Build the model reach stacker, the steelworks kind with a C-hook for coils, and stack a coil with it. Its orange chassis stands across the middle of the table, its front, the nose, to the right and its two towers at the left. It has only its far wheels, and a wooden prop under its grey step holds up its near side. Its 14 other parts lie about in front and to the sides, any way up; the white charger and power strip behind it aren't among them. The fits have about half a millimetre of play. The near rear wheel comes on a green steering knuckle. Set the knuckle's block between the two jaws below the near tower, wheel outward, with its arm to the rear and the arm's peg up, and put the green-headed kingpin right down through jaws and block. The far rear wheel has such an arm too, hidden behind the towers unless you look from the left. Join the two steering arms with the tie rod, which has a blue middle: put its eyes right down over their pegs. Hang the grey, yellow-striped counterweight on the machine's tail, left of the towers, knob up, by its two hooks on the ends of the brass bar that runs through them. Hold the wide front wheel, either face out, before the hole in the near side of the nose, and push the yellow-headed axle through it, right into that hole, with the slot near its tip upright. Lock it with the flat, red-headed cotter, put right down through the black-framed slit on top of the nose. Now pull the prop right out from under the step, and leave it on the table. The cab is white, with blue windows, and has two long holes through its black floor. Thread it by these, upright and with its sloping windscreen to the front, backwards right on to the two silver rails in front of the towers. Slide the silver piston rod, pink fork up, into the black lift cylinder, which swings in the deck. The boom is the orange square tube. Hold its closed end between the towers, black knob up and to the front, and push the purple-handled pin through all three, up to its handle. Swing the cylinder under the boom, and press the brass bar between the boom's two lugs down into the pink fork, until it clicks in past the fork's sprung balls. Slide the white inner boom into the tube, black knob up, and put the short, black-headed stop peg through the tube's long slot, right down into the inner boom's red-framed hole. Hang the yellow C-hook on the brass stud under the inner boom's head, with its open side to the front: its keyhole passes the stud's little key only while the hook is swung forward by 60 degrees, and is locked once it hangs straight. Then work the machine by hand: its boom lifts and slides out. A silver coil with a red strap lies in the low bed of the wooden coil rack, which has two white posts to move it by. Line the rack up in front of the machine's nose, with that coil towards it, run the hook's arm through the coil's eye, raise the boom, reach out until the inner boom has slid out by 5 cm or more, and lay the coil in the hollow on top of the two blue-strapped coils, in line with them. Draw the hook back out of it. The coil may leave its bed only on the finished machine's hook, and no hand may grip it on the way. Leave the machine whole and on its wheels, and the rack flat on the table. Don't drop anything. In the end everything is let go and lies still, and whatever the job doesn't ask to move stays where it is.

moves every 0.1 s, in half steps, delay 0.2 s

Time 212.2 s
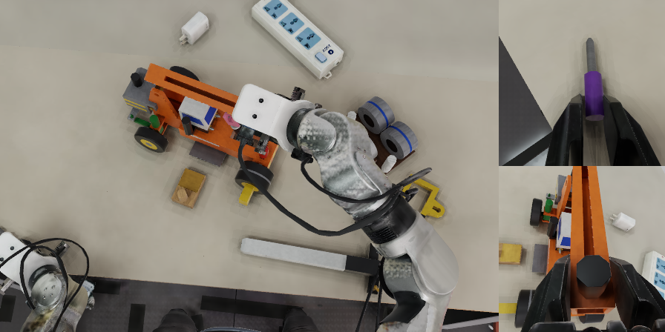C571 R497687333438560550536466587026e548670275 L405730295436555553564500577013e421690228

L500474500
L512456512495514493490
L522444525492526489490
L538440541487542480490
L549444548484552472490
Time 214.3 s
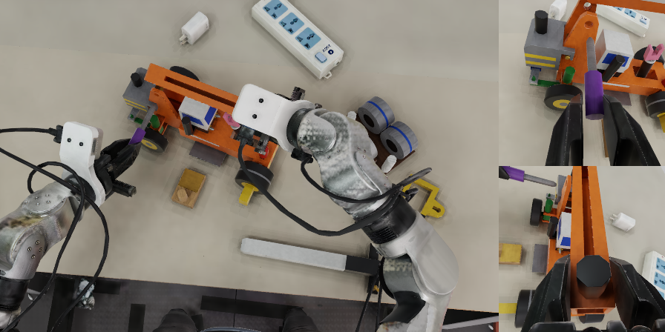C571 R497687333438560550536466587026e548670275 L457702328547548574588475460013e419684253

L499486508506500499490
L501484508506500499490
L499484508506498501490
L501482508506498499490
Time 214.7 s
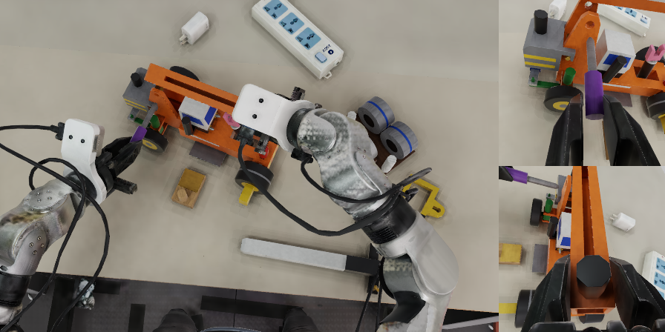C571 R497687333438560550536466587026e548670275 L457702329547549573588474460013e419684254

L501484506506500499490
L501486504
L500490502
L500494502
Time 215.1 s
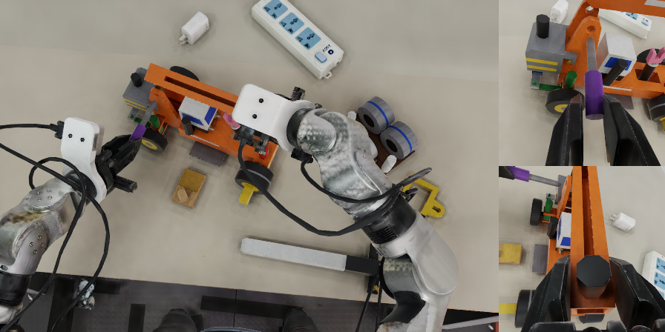C571 R497687333438560550536466587026e548670275 L457701330547548574588475460013e420684254

hold
hold
hold
hold
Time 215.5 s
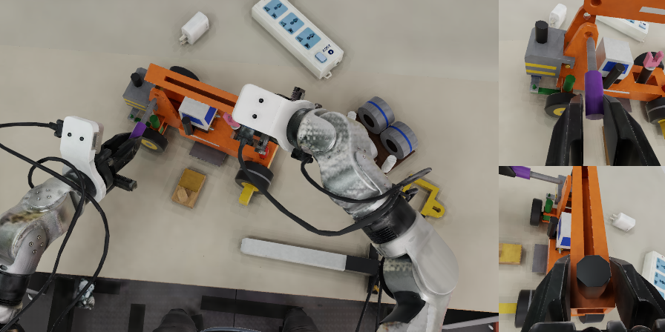C571 R497687333438560550536466587026e548670275 L457700330547547575588475460013e419684254

R502506502
R504512501
R505516503
R507520505
R505516503
R504512501
R501510496
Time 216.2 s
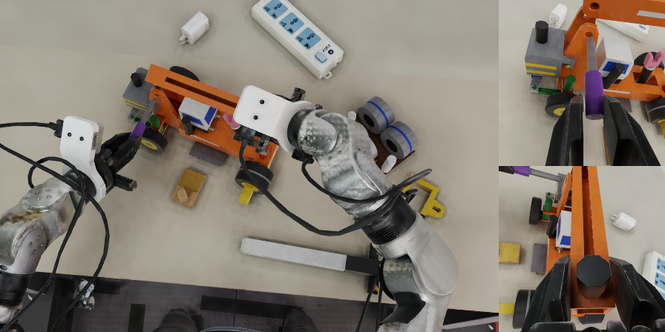C571 R497688333437560550536465587026e548670275 L457700330547547575588475460013e419684254

R499508492
R499508494
R504506497
R506508501487500506490
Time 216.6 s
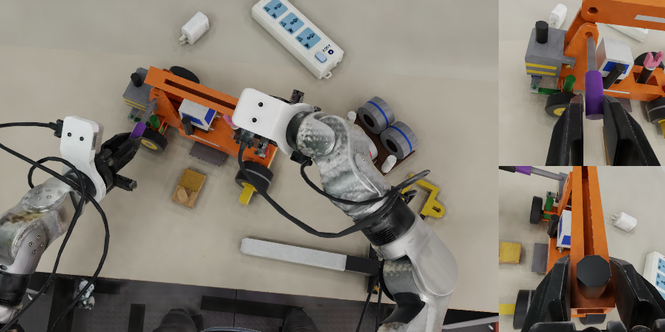C571 R497689333437560550536465587026e548671275 L457700330547547575588475460013e419684254

R507508505479500509490
R507506507473500512490
R505502507474500514490
R503502506472500514490
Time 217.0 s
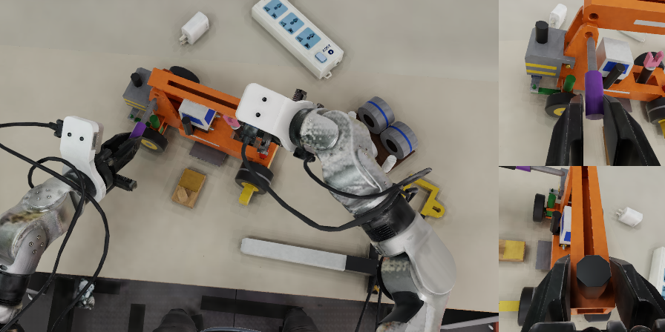C571 R498690333437562546537472589026e548670275 L457700330547547575588475460013e419684254

R503504506472500514490
R505504507472500514490
R505504505472498514490
R509504505481500509490
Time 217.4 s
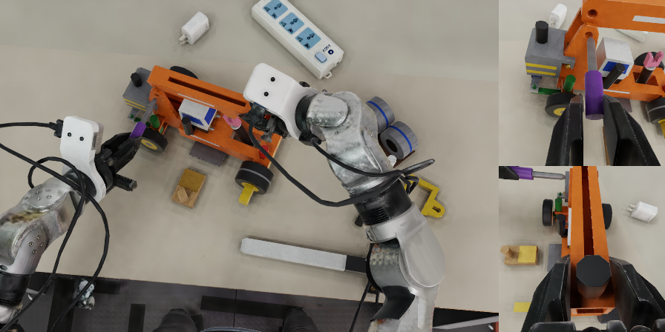C571 R498690335432564536538489592026e544668277 L457700330547547575588475460013e419684254

R506504501490500503490
R504504499
hold
hold
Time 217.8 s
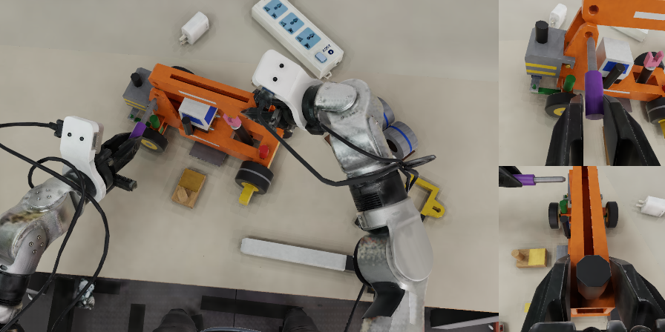C571 R499690336429563530539500592026e540665278 L457700330547547575588475460013e419684254

hold
R502508498
R502512498
R502516500
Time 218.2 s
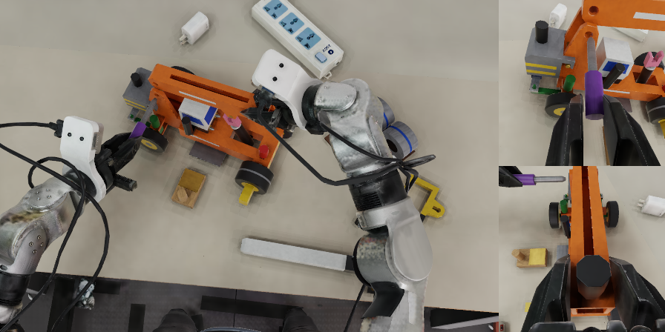C571 R499691335429564530539500592026e540665278 L457700330547547575588475460013e419684254

R502520500
R504518501
R502520502
R504522501
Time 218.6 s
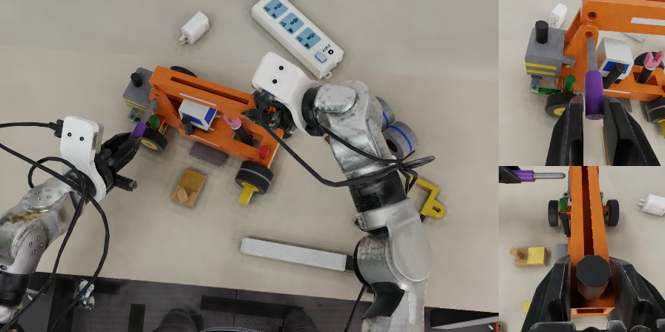C571 R499692336429563530538499592026e540666278 L457700330547547575588475460013e419684254

R504522501
R504516499
R502510500
R502508498
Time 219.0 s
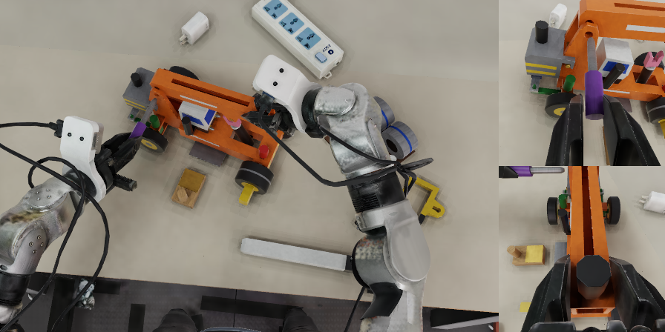C571 R499694336429563530538500592026e540667278 L457700330547547575588475460013e419684254

R502508498
R502508498
R504506499
R502504500
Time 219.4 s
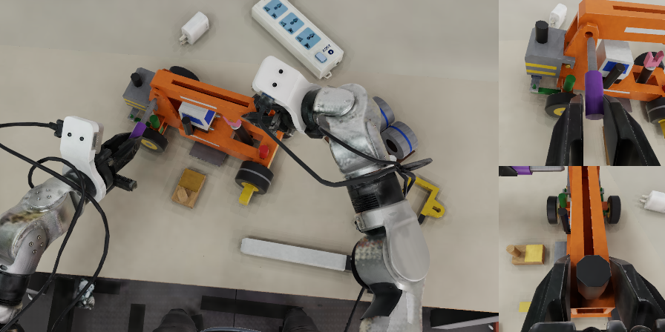C571 R499695336429563530538499593026e540668278 L457700330547547575588475460013e419684254

R502504500
hold
hold
hold
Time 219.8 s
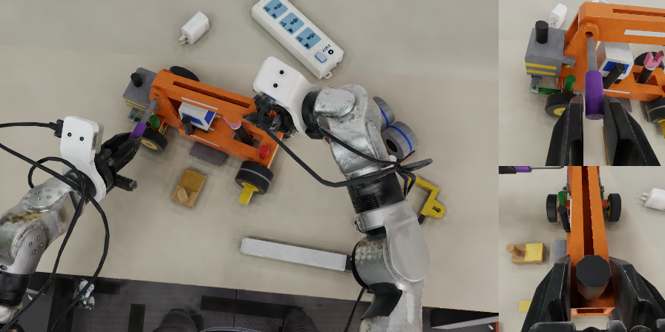C571 R499695336429564529538500592026e540668278 L457700330547547575588475460013e419684254

hold
L501500504
L501500510498498500490
L502502512
L501506510
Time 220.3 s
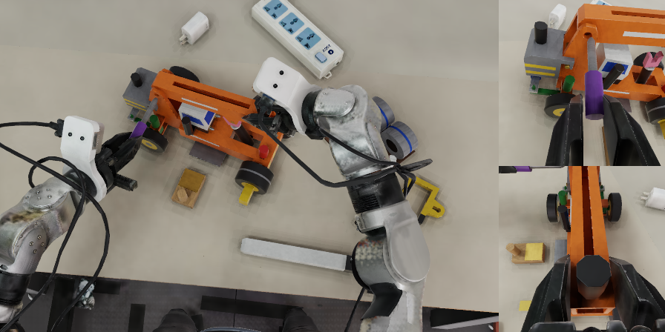C571 R499696336429564529538500592026e540668278 L457700330547546575588475460013e420684254

L501508508
L503504510
L503502506
L503502504
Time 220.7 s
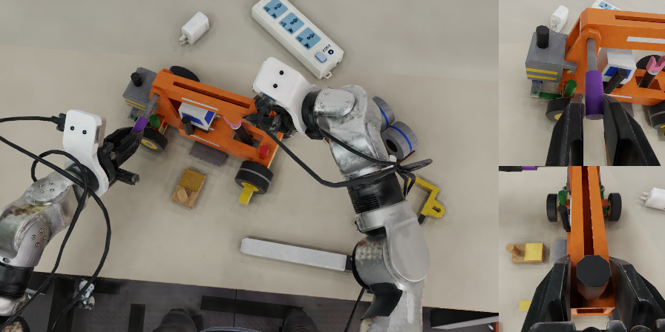C571 R499696336429564530538500592026e540668278 L458700332546548575589476461013e420683256

hold
hold
hold
hold
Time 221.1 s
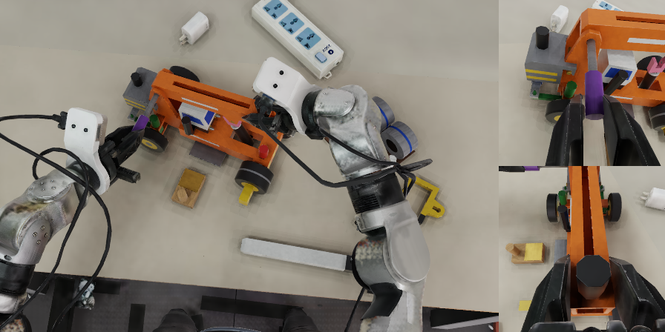C571 R499696336429564530538500592026e540668278 L458700333546548575589475461013e421684257

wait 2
L501500504
L503500506
L503500510
L503500510
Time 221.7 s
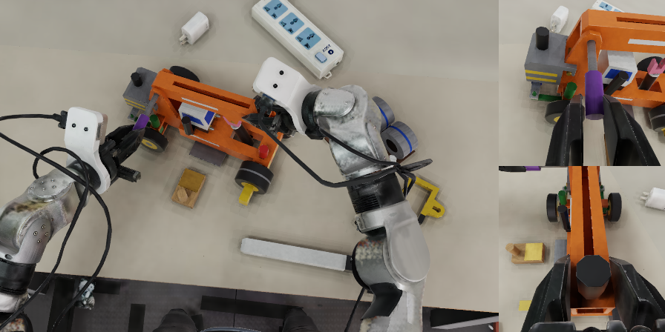C571 R499696336429564530538500592026e540668278 L458700333546548575589475461013e421684257

L503498506
hold
hold
hold
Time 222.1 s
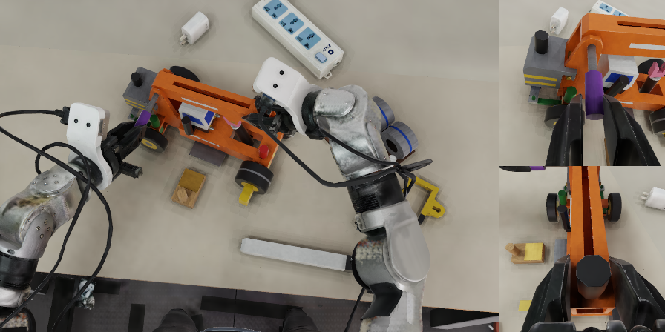C571 R499696336429564530538500592026e540668278 L459700334546548575589475461013e422684259

L506500513
L509500523
L509498523
L507500519
L507500517
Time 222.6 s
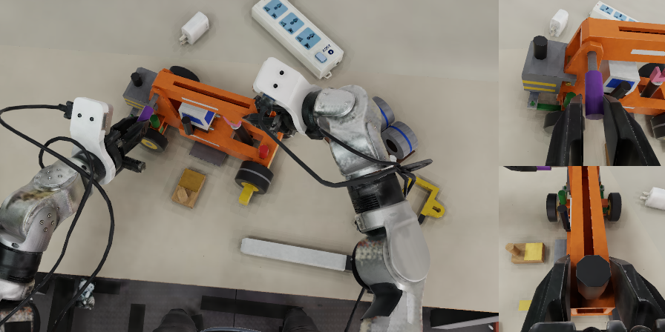C571 R499696336429564530538500592026e540668278 L460700337546548575589475461013e423684261

L507500517
L506500515
L506500511
L503500510
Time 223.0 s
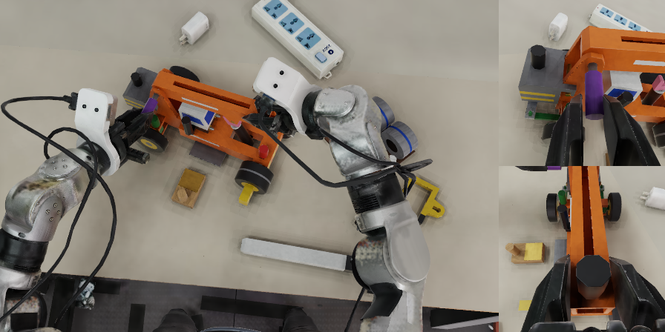C571 R499696336429564530538500592026e540668278 L461700340546548575589475461013e424684264

L504500512
L503500510
L503500506
L500500502
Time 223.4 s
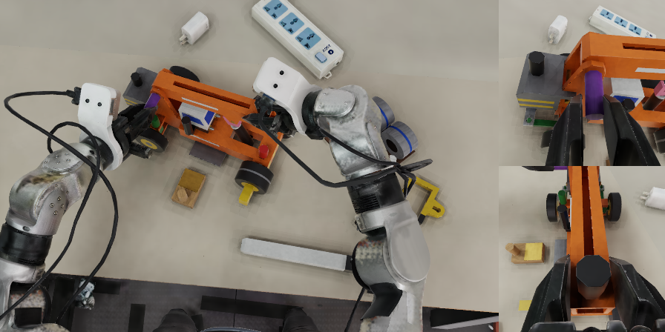C571 R499696336429564530538500592026e540668278 L462700342547548575589475461013e425684266

hold
L500500500498500500514
L500498502500500500512
L500500500500500500509
hold
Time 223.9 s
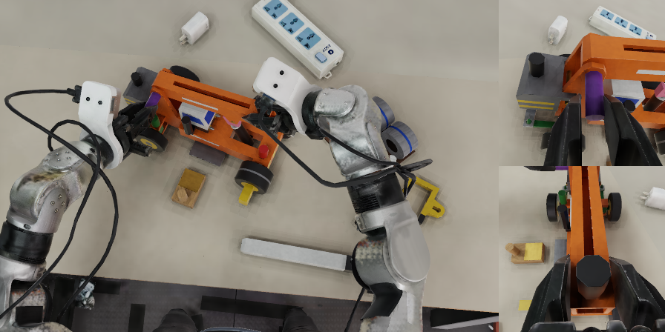C571 R499696336429564530539500592026e540668278 L462700342546548575589475461019e426684266

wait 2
L494496489
L489490479
L489476477
L495466479
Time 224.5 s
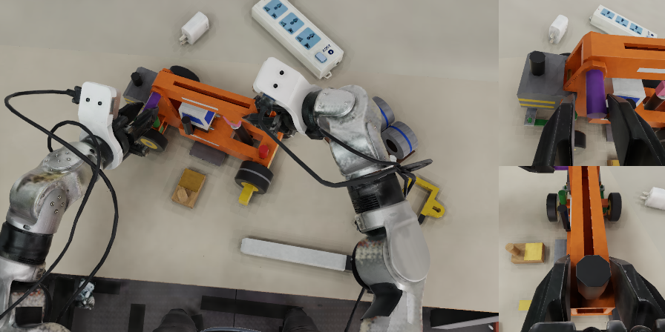C571 R499696336429564530539500592026e540668278 L461701341546548574589476461024e425684266

L502452473
L506442469
L546458471
L581482474500500500500
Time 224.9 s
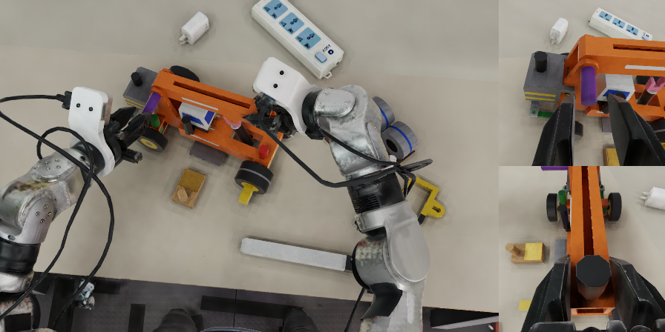C571 R499696336429564530539500592026e540668278 L460695337546548575589476461024e423682264

L606508479
L610530476e555560531
L602556479500500502511e561568520
L587566486503498504511
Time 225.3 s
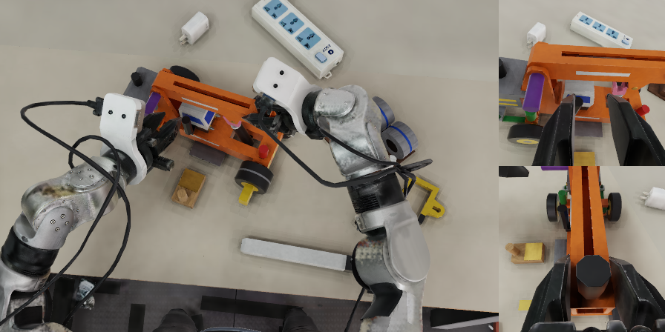C571 R499696336429564530539500592026e540668278 L474692333546548575589476461024e427686266

L555564492505498505513
L534552495503498506508
L516530498
L510514499
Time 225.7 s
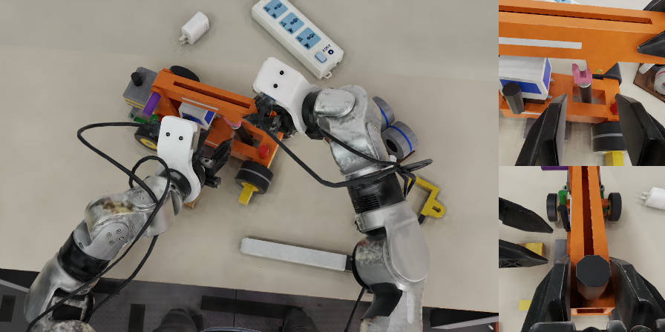C571 R499696336429564530539500592026e540668278 L488703330546548575589476461038e436696268

L502506500
L504504497
L504504497
L502504498
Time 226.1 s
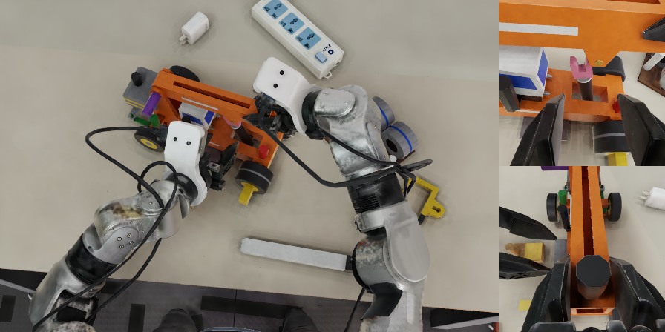C571 R499696336429564530539500592026e540668278 L490705330545548576589478461041e437697267

hold
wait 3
L510512515
L518522526
L519528532
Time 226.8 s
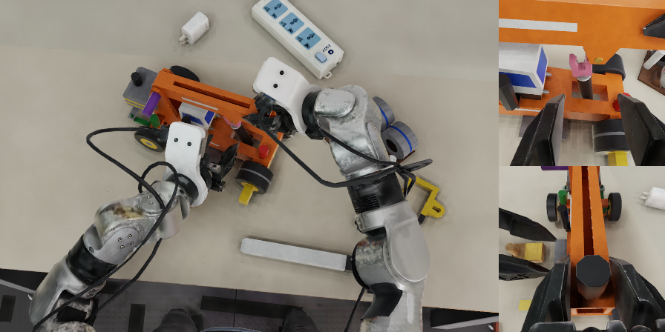C571 R499696336429564530539500592026e540668278 L490706330545548575589478461041e437697267

L514522528
L512518525
L509512521
L508510517
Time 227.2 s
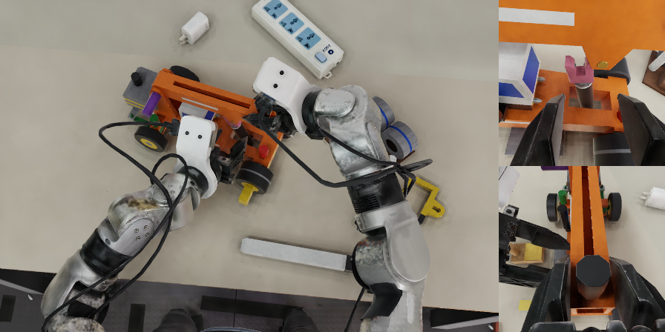C571 R499696336429564530539500592026e540668278 L493710335545548575589477461041e441698269

L508506515
L508502515
L508502515
L510502515
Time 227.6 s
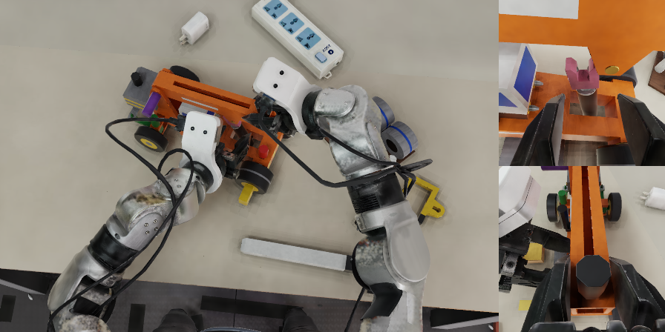C571 R499696336429564530539500592026e540668278 L494713337545549575589477461041e443698270

L508502511
L503498508
L503494504
L504492501502502498465
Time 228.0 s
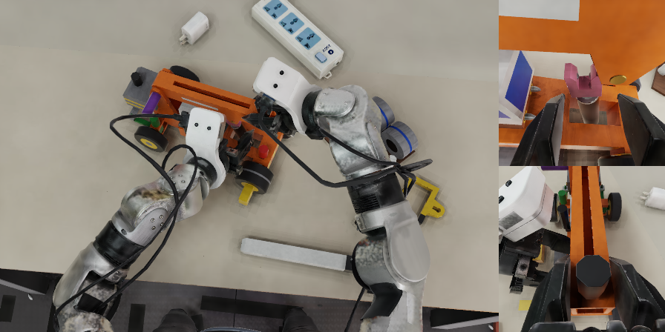C571 R499696336429564530539500592026e540668278 L495714339545549575589477461041e444698271

L504492501502502498465
L505492503502502500479
L503494504502500500490
L502494502502500500490
